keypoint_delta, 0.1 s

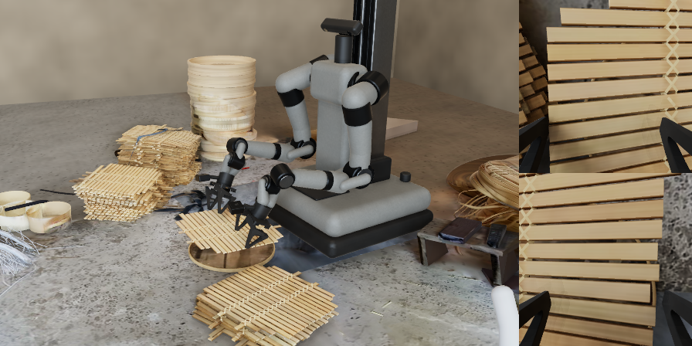R -160 786 1774, -32 86 -40, -48 22 85, 90. L -53 783 1547, -52 85 -1, -38 -22 90, 90. Base. Camera 908, 0 34 94, 100 0 0

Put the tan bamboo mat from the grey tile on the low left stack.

R500500500498501503502499496 L500500500502502496499499504 B507503511
